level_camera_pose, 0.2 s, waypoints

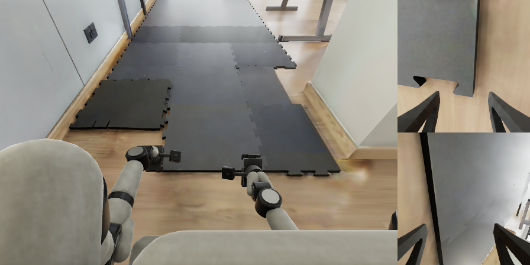R 190 654 454, 0 63 77, -1 -77 63, 74. L -173 702 490, 7 97 25, 0 25 -97, 51. Base. Camera 753, 0 71 70, 100 0 0
R548664363500563577499423563074 L457675373507597525500525403051 B500500500

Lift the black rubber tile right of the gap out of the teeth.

R548664363500564577499423564074 L455676372507597521500521402052
